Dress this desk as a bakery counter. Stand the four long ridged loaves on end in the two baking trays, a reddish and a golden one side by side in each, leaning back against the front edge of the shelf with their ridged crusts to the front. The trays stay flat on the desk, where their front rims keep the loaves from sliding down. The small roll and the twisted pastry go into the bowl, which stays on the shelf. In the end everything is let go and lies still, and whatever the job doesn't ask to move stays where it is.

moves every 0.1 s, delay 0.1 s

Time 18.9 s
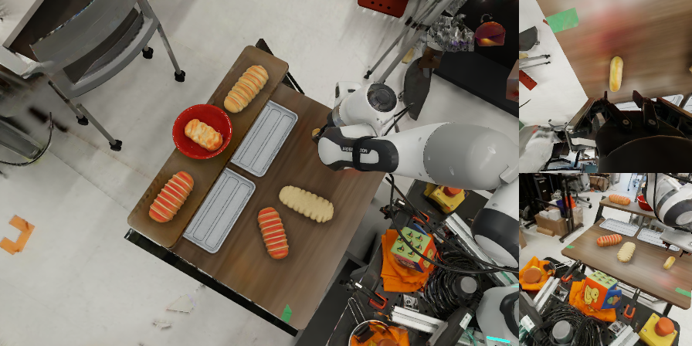C572 R546787374479596518432499427061e602651287

R512498491
R510497491
R509496491
R509496491
R509496491
R509497491
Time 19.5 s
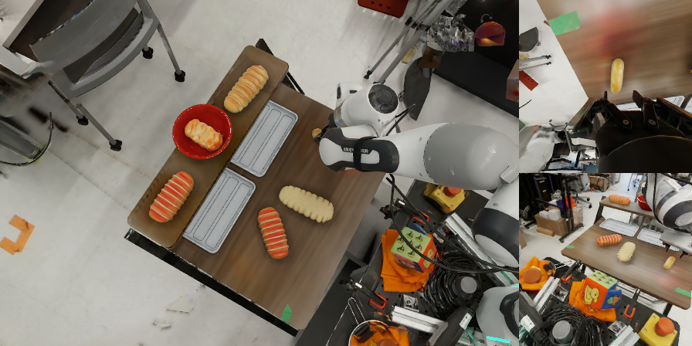C572 R547787374479596519432500427061e603650287

R507497492
R505498494
R502499497
hold
R499501501
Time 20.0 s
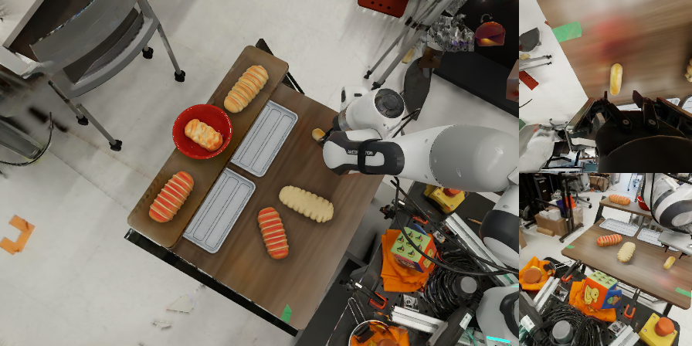C572 R549786371479596519433500426061e604648286

R499502502
R499502502
R499502502
R499502502
R499502502
R499502502
R499502502
R499513502
R499525503
R500531504
R500533506
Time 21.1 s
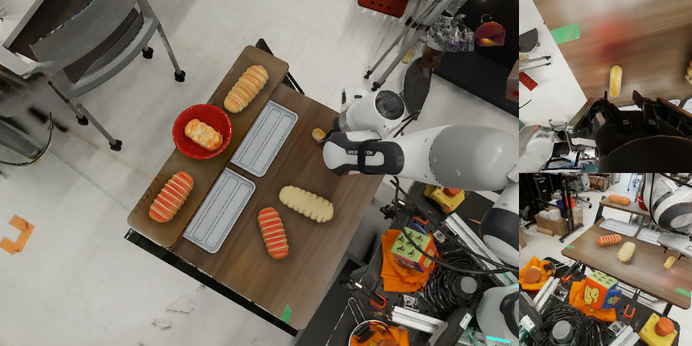C572 R549790370479596519432499426061e604650288

R498529507
R497523507
R495516507
R495512506
R495508506
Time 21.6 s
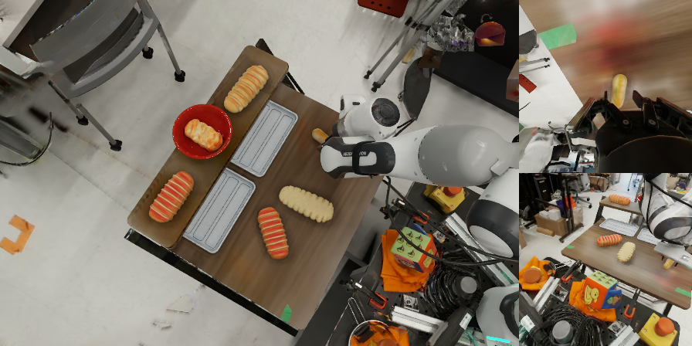C572 R550798371479596519432500426061e602655291

R496505505
R496504505
R496503505
R497503504501500501495
R497503504501500500495
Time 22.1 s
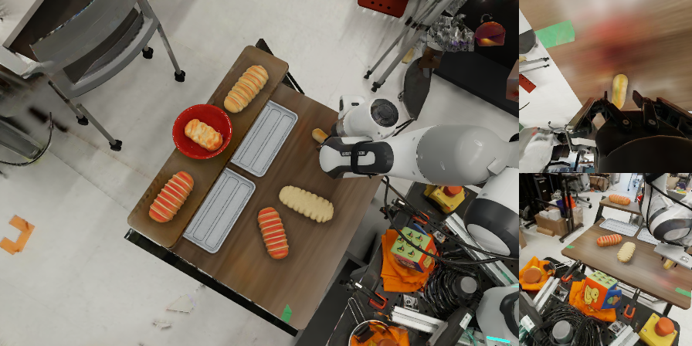C572 R550799371479596519432500426061e602656292

R498503503501500500460
R498502503500500500460
R499501502500500500460
R500500501500500500460
R501499500500500500464
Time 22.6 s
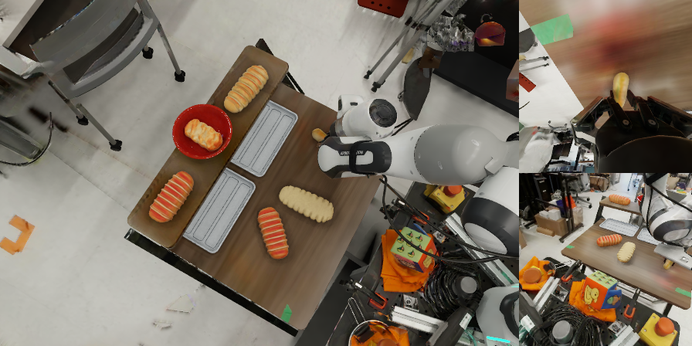C572 R549800372479596520432500426028e602657293

R501499500500500500472
R500477499500500500473
R499455499500499500473
R485441494501498501490
R471434485
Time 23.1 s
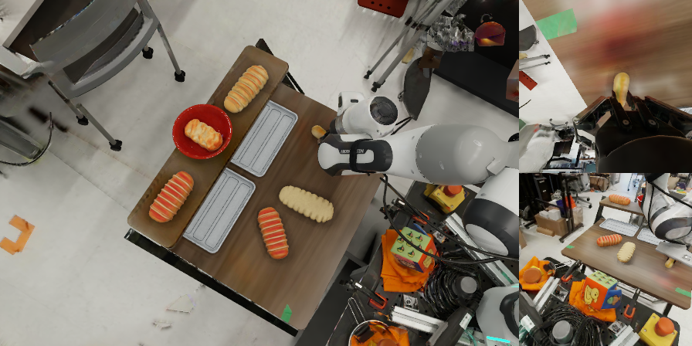C572 R547793375477595522433501426028e602655290

R459438475499497501490
R453446471498497501490
R450454471498497500490
R450458475499497500490
R450460479
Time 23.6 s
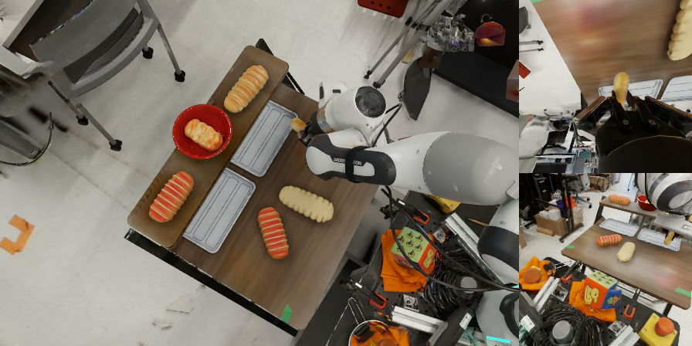C572 R526773369472593522437500422028e600647280

R450460481499498500490
R449459482499498500490
R449459483500498500490
R449459484500498499490
R448460484500498499490
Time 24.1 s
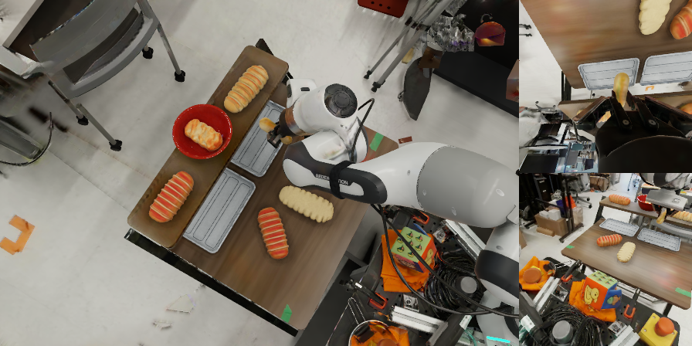C572 R504758362467592522441499419028e597647274

R447461485500498499490
R446463487501498499490
R450471490
R454478492502499498490
R457484494502499498490
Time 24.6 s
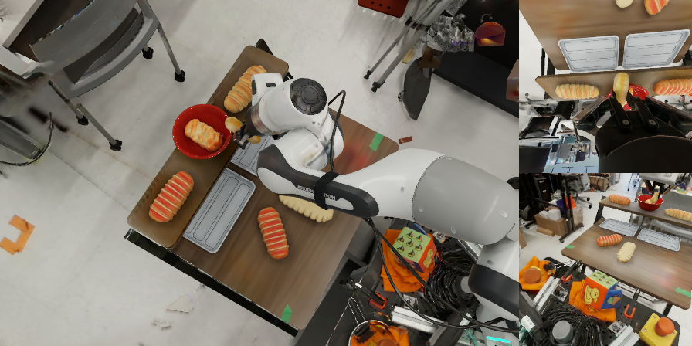C572 R483743356463591521446497416028e594650271

R457491495502500497490
R456496495502500497490
R455498495502500498490
R454506500
R453512505502500498490
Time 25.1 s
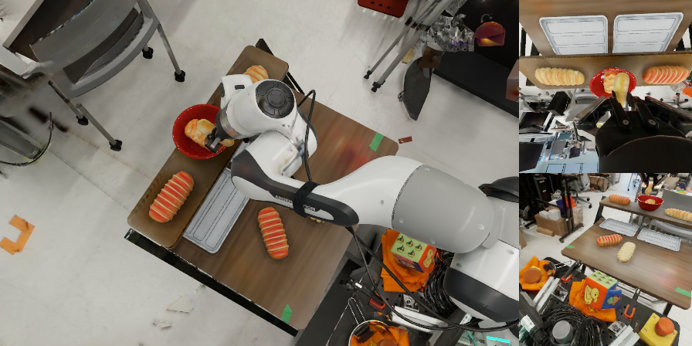C572 R467740352461590521449498414028e588660272

R456515510
R469516512
R481515511
R491516509
R496516505
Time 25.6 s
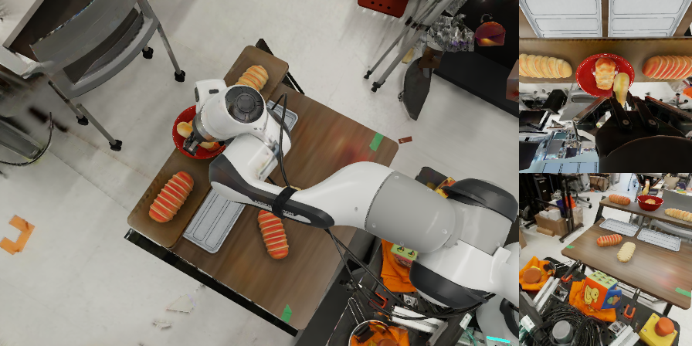C572 R456747354461590521450499413028e582675276

R499516503
R500515502
R500513502
R499508503
R498505503
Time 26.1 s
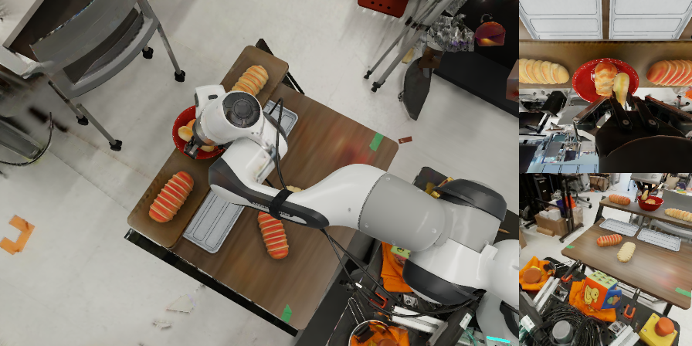C572 R457753354463590521450499413028e581680277

R498504503
R498505503
R498505503
R498505504
R498505504
